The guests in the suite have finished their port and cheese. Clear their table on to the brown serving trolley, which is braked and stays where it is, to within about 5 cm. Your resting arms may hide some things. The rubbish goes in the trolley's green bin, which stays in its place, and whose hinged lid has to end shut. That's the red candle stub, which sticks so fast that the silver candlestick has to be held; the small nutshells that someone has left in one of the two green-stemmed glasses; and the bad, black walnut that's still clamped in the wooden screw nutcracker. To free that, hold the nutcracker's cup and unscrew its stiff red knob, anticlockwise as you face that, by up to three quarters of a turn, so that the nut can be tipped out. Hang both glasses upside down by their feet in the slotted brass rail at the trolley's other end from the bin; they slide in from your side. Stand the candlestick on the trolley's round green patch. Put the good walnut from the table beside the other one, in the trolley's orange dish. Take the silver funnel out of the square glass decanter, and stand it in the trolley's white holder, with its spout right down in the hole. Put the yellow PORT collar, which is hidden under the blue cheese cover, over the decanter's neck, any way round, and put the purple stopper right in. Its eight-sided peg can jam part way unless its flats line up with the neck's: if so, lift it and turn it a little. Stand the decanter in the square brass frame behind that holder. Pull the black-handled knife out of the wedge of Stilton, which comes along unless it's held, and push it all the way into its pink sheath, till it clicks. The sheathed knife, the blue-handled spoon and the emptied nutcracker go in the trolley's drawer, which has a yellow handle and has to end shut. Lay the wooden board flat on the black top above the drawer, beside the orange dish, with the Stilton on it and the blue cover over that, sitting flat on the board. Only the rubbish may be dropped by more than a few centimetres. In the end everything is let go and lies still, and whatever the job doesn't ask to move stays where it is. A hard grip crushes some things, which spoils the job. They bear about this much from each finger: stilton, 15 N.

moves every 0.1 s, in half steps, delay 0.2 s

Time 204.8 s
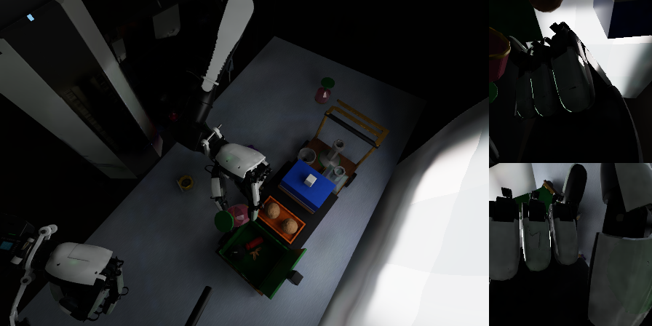C565 R430641238504594465400501490025 L501643287490512401590459486043

L525506572496498514490
L525506554499496508490
L532502552499496506490
L533502557495496507490
L536506567495496509490
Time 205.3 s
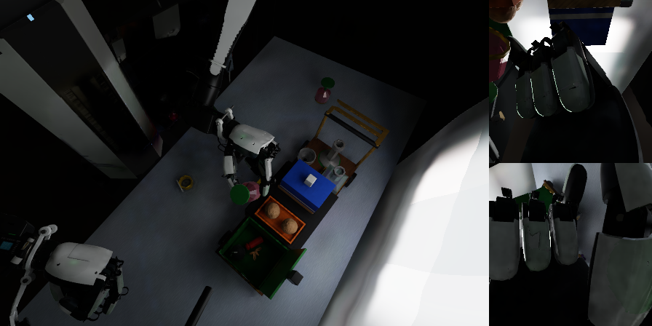C565 R430641238504594465400501490025 L506643299492506401594466490043

L530508550499494506490
L534504549499494504490
L538502551495494507490
L544506562495492509490
L536508547499492504490
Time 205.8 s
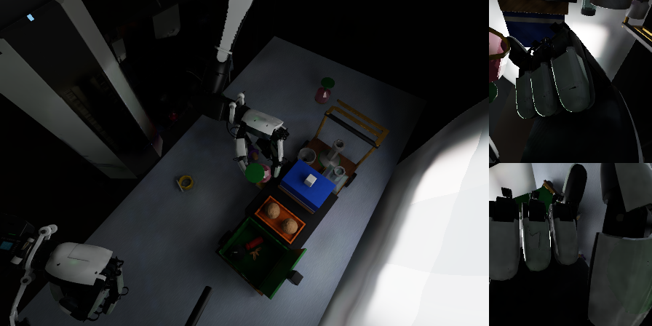C565 R430641238504594465400501490025 L512644310494500400596473494043

L537504545500492502490
L538502551495492505490
L544508562495490507490
L536508547499492504490
L535504545498492504490
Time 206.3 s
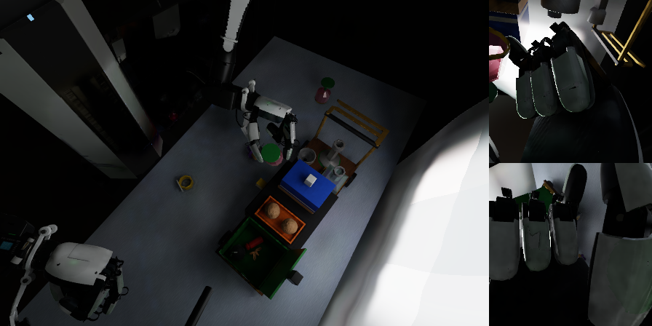C565 R430641238504594465400501490025 L522646323502495400598480503043

L538504551493492505490
L544506562495490505490
L534508547499492504490
L535504545498492504490
L537504553495492505490
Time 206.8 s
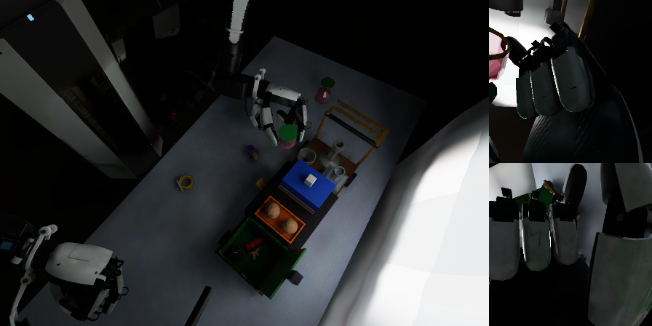C565 R430641238504594465400501490025 L531647335510492401598484511043

L544508564495490505490
L534506547499492504490
L533504545499492504490
L536504551493490505490
L543506560495488505490
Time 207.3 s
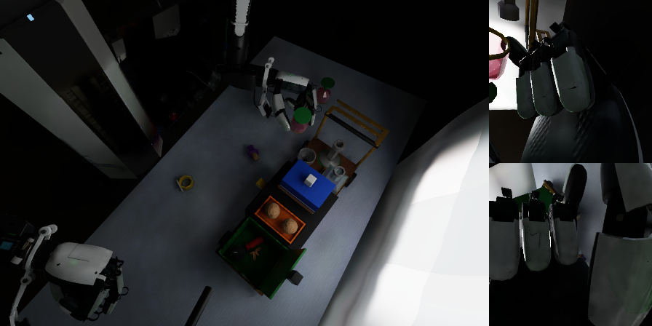C565 R430641238504594465400501490025 L538647346517486402598491518043

L533506545499492504490
L530506530498494504490
L529508524495494505490
L529510522497494506490
L524512519499494504490
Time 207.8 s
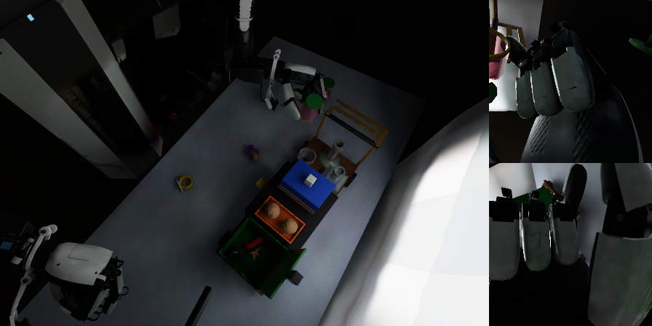C565 R430641238504594465400501490025 L546648356525482405597496526043

L518510514498496504490
L515508512
L511508511499496504490
L511508509
L511506509498498504490
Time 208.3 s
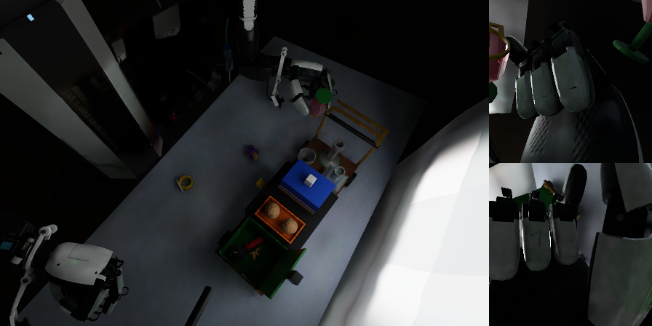C565 R430641238504594465400501490025 L552649359529482406596498529043

L511506509498498504490
L505508507
L502506502
L498504500
L498504500
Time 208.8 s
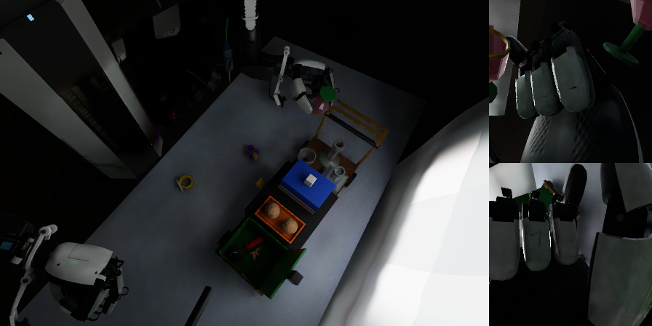C565 R430641238504594465400501490025 L554650361530481407595501531043

L498504500
L498504500
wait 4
L504500497
L509500493
L513498490500498498490
L516496488
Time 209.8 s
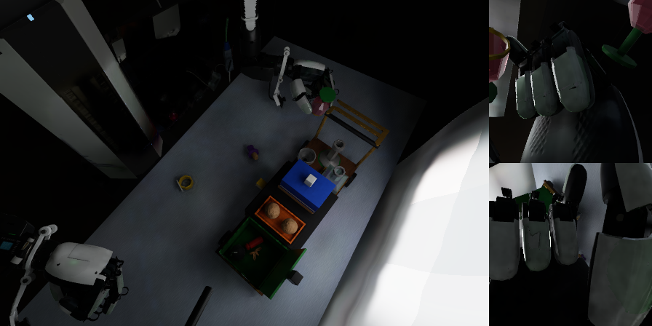C565 R430641238504594465400501490025 L554651361530482406595501531043

L516496484
L518498482
L521498480
L521498480
L521496480
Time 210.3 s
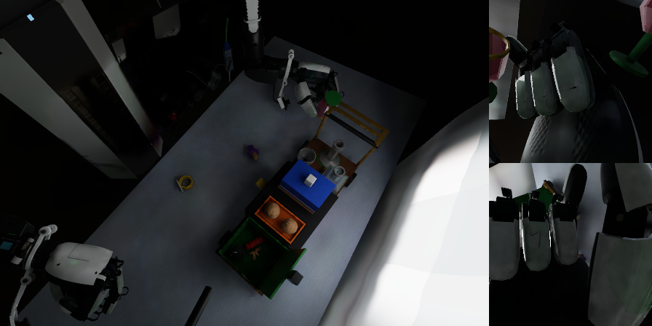C565 R430641238504594465400501490025 L558651358531482407595500532043

L521496480
L523496481
L523498481
L532498474
L539498465
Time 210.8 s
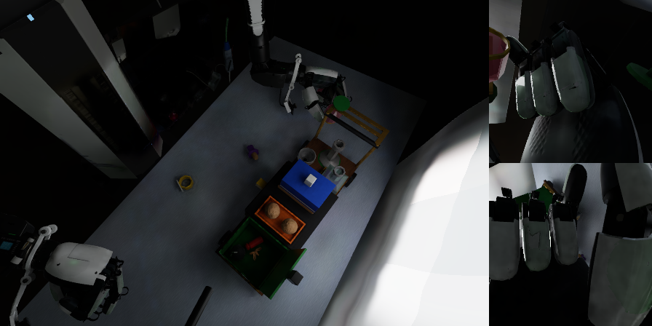C565 R430641238504594465400501490025 L562651354531482407595500532043

L528496473
L525496477
L527498477
L529496476
L518496484
